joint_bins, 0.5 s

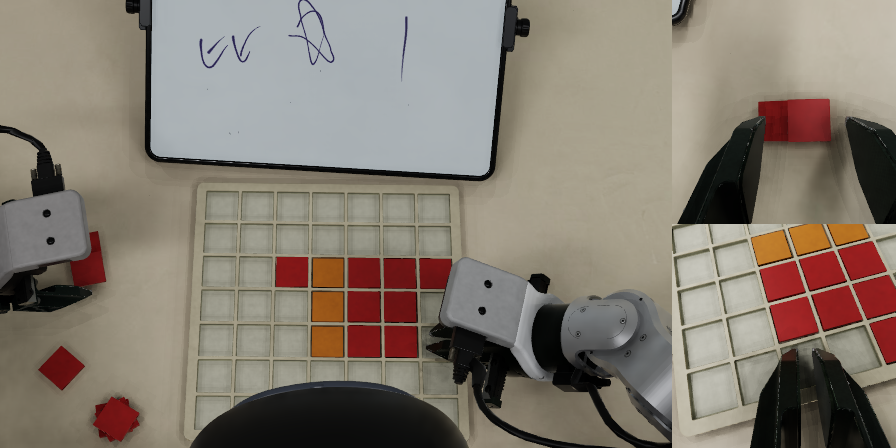R joints -25 -66 37 -13 34 24 39, 253 -101 14, 22 68 -70, 95 -30 1, 8. L joints -47 54 -39 32 -11 -2 -64, 327 186 22, 22 -54 -81, -97 -15 -17, 45. Camera -4 7 864, 39 -3 -92, -4 -100 2

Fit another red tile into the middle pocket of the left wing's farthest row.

128 128 128 128 128 128 128 25 131 125 128 132 127 127 131 113
